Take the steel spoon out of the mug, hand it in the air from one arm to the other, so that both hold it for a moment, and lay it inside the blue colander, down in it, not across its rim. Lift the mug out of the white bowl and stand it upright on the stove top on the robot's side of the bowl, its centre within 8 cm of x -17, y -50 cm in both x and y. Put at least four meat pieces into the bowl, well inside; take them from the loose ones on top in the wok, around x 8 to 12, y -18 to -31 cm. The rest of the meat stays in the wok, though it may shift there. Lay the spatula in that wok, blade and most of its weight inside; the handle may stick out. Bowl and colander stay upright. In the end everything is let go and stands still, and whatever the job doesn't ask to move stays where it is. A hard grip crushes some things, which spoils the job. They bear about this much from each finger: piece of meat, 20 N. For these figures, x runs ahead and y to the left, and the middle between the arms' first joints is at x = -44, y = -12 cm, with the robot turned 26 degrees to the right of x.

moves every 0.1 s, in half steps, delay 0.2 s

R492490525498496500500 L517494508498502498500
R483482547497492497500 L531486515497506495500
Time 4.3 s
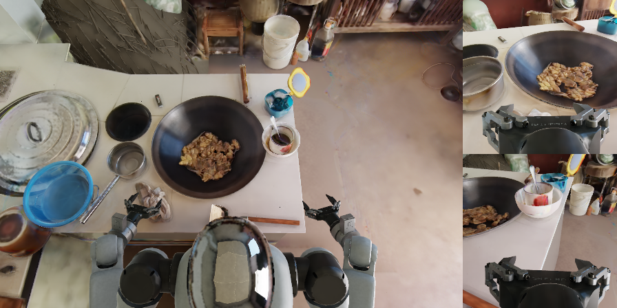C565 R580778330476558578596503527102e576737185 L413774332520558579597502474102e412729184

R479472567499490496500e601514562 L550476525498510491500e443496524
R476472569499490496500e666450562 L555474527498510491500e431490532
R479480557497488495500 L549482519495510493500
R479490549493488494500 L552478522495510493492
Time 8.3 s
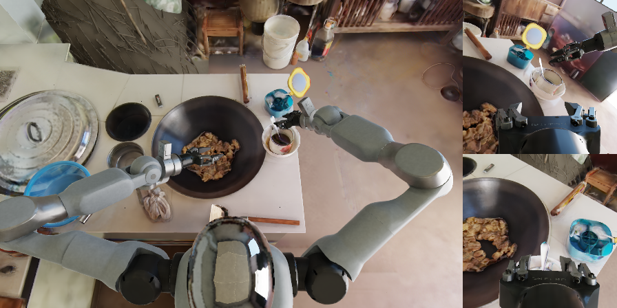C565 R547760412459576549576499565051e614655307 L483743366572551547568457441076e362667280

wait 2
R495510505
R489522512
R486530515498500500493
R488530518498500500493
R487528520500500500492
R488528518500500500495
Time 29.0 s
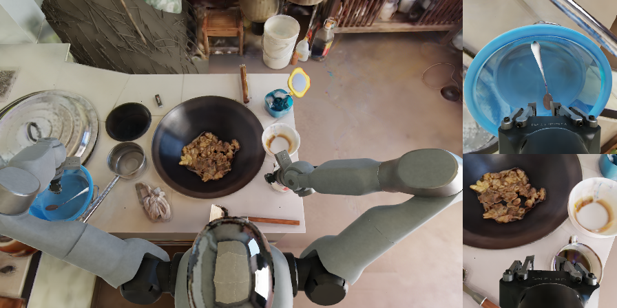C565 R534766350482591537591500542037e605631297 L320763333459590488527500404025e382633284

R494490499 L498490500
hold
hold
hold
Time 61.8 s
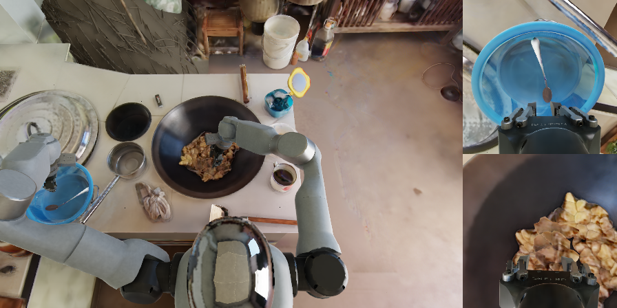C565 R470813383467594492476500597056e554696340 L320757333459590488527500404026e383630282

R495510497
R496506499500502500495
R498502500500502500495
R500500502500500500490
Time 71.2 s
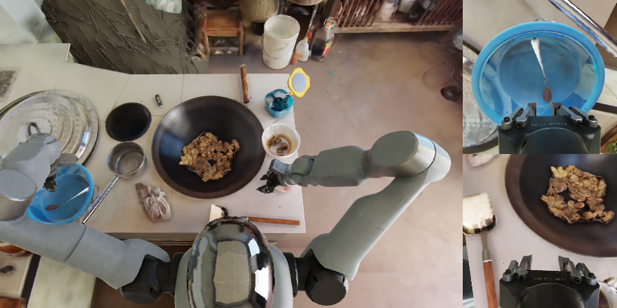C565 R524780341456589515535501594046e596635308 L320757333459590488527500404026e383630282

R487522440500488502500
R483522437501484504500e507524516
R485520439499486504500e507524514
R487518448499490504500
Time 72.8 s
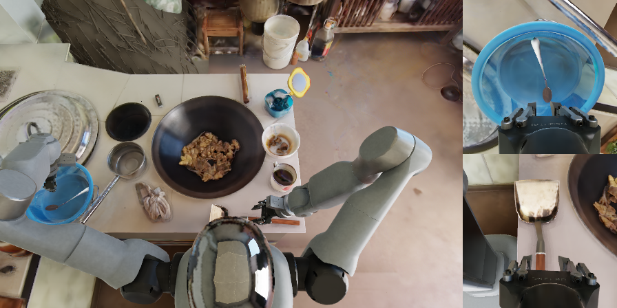C565 R516790311448585505509500600046e596645317 L320757333459590488527500404026e383630282

R497504493
R499502496
hold
hold
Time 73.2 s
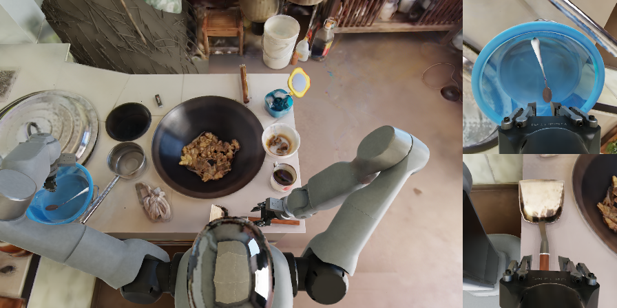C565 R515790310448585504508500600046e595646318 L320757333459590488527500404026e383630282

R498516500
R498532500502498502500
R498538502502498502495
R502542502500500500495
R500536502
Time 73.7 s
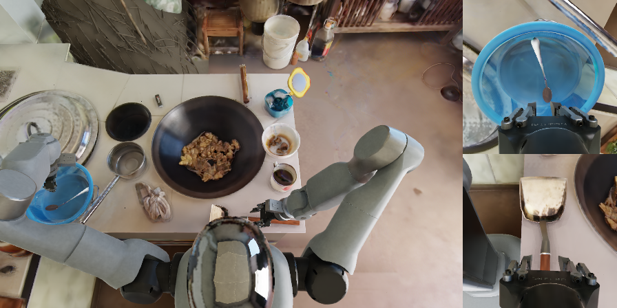C565 R515794309447585504507500600045e595650320 L320757333459590488527500404026e383630282

R500530502
R500516502500500500460
R500506502500502500460
R497500503502500500470
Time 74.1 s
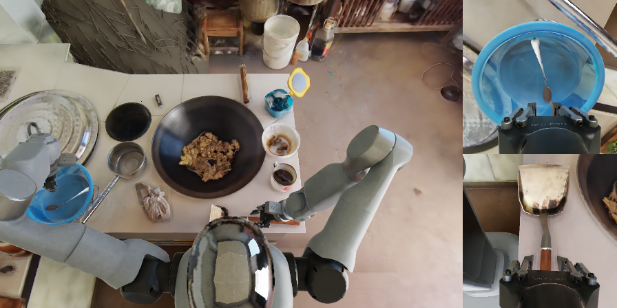C565 R515801309447585504507500600035e594656324 L320757333459590488527500404026e383630282

R498500502500500500482
R500500502500500500481
R500500500500500500481
R483482502
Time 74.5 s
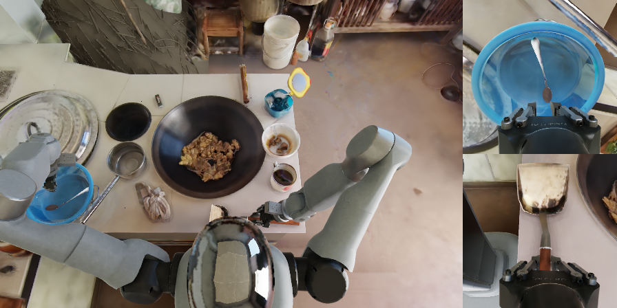C565 R515801310447585504507500600019e594657324 L320757333459590488527500404026e383630282

R467462503
R439436509
R425424514
R426440529498500502490
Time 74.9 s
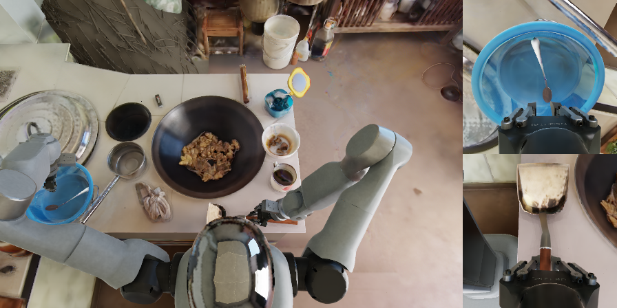C565 R511797310448585504508500600019e592654324 L320757333459590488527500404026e383630282

R436464539496502501490
R442476550496504499490
R463484535
R465490537500502502490e496510507
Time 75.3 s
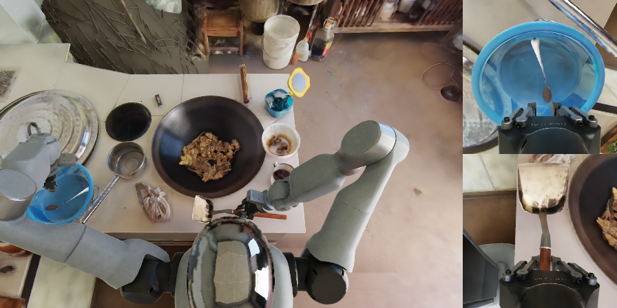C565 R498787315448586502510504599019e587647323 L320757333459590488527500404026e383630282

R459496546494506499490e493518513
R445492562494508501490
R464492541
R467498538498502500490
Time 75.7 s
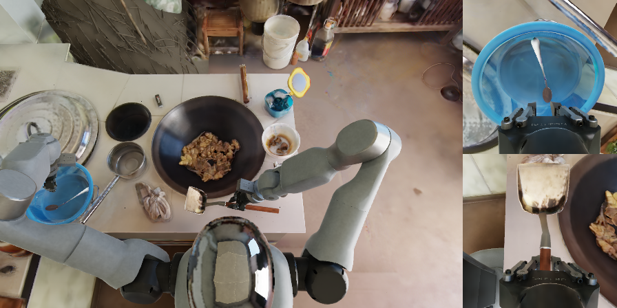C565 R490785323449586501513507599019e584649325 L320757333459590488527500404026e383630282

R459504544492504498490e487530520
R448500560494506501490e489538522
R447502562494508501490
R448506558494508501490
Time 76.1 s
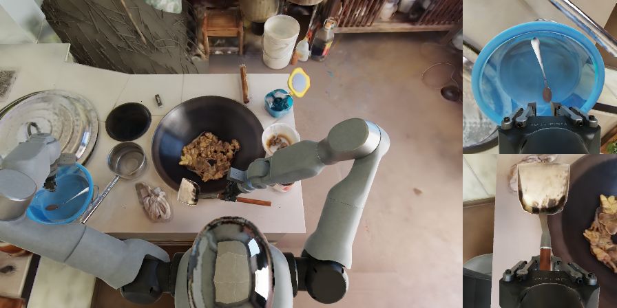C565 R483786332450587498516511598019e579652329 L320757333459590488527500404026e383630282

R453506555494506501490e483542521
R455510555494506499490e487550522
R450512558494508501490
R456510552496506501490
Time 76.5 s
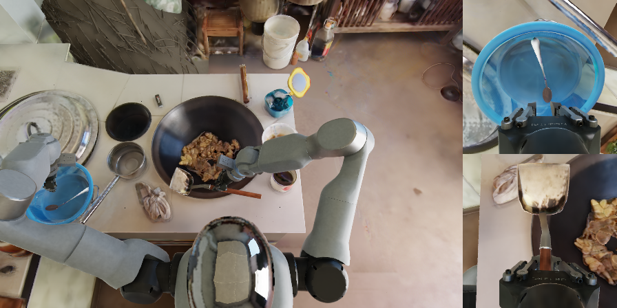C565 R474788342451587496521516597019e575659333 L320757333459590488527500404026e383630282

R460512552494506501490
R455516554492506500490e467546517
R460514550496506501490e474544515
R460514550496506501490
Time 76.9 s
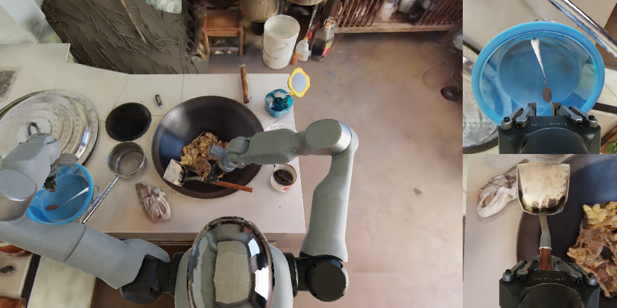C565 R466791352452587494525520595019e568667337 L320757333459590488527500404026e383630282

R456516552492506498490
R460512549494506499490
R463522547496506501490e463544508
R465538547496506501490e459556507
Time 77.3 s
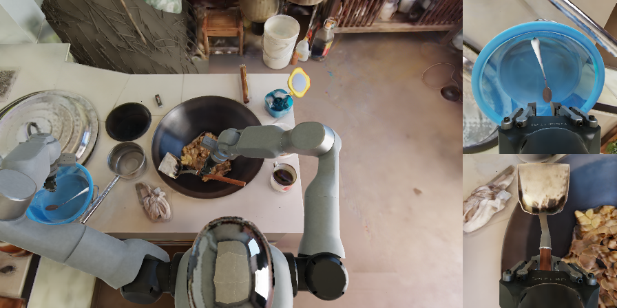C565 R458795361452587491528524593019e560675339 L320757333459590488527500404026e383630282

R469534536496506501490
R483544521
R492558510
R496546499
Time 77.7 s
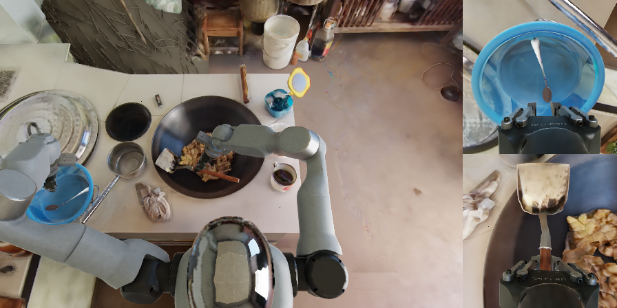C565 R452802369452587491531526591019e554685340 L320757333459590488527500404026e383630282

R495528497
R493520505
R498516502500500500520
R498504500498500502520
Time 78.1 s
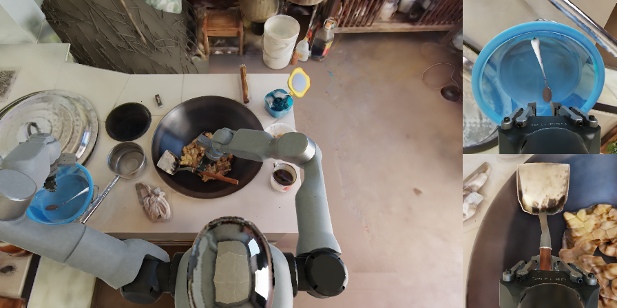C565 R452810370452587491532527591019e554694340 L320757333459590488527500404026e383630282

R496494501500500502517
R498498500500500500505
hold
hold
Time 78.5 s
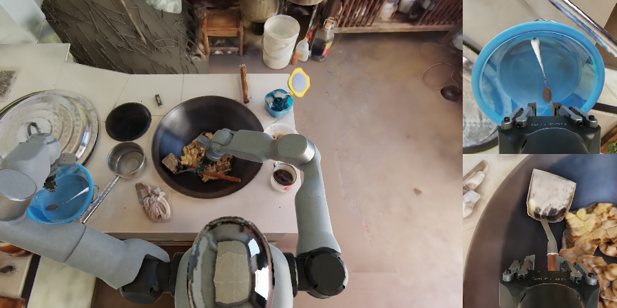C565 R451812370452587491531527591037e554697340 L320757333459590488527500404026e383630282

hold
R512480503
R523458505
R538428513
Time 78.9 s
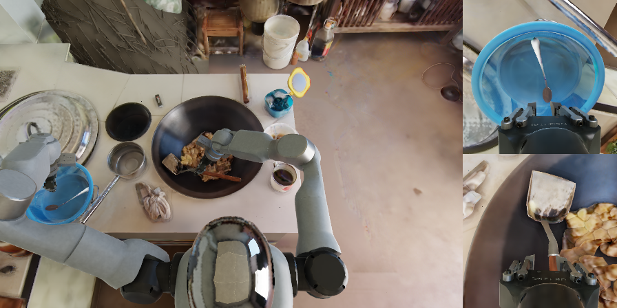C565 R452811369452587490531527591038e555695340 L320757333459590488527500404026e383630282

R546412512e537408498
R539420509e528410496
R537440508
R520472500
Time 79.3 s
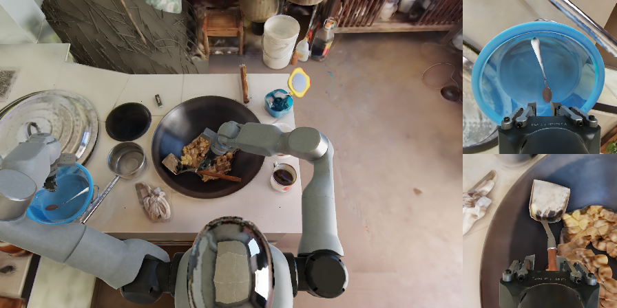C565 R459797371451587490532528591038e561685340 L320757333459590488527500404026e383630282

R508492500
R501500494
R501500496
hold
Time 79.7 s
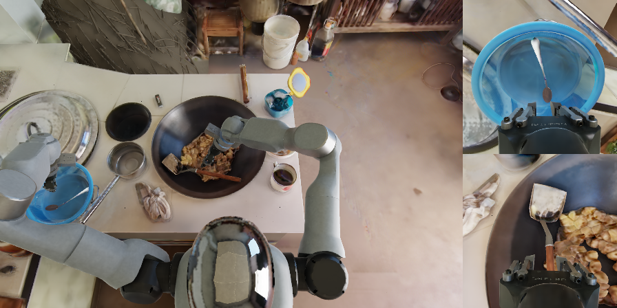C565 R462792372452587491531527591038e564678339 L320757333459590488527500404026e383630282

hold
hold
hold
hold
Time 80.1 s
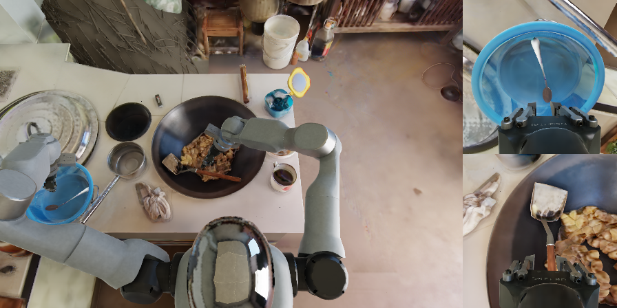C565 R462792372452587491531527591038e564678339 L320757333459590488527500404026e383630282

hold
hold
hold
hold
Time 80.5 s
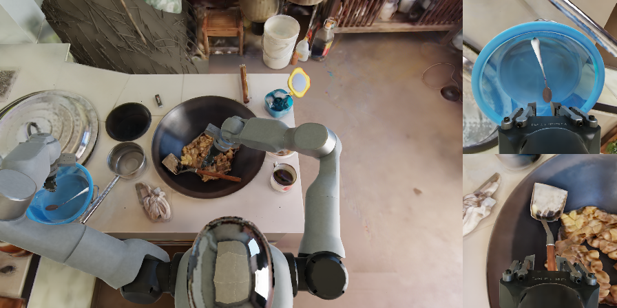C565 R462792372452587491531527591038e564678339 L320757333459590488527500404026e383630282

hold
hold
hold
hold
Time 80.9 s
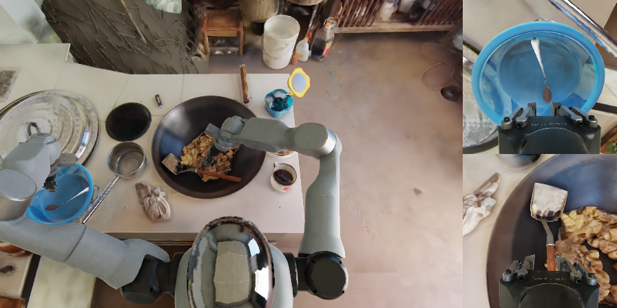C565 R462792372452587491531527591038e564678339 L320757333459590488527500404026e383630282

hold
hold
hold
hold
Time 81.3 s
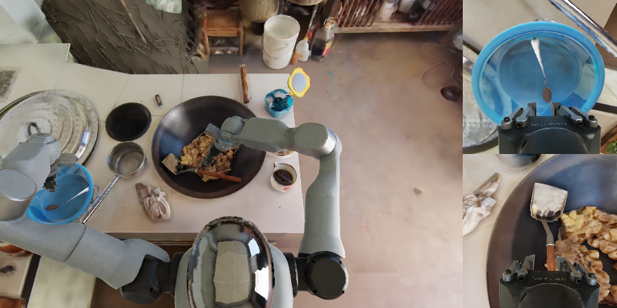C565 R462792372452587491531527591038e564678339 L320757333459590488527500404026e383630282

done
